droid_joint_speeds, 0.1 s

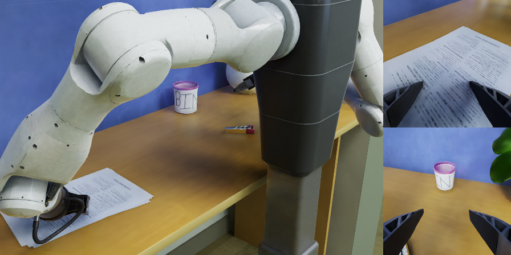R joints -117 -79 123 -134 -2 49 49, 356 -292 115, 78 25 -57, 29 -96 -2, 80. L joints 61 7 -8 -82 -63 -28 -41, 291 449 12, 50 -55 -67, -74 -67 -1, 80. Camera -519 888 572, 63 -67 -38, -73 -68 0

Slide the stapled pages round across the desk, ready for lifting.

[0.00, 0.00, 0.00, 0.00, 0.00, 0.00, 0.00, 0.00, 0.17, 0.37, 0.35, -0.53, -0.23, -0.15, 0.60, 0.00]
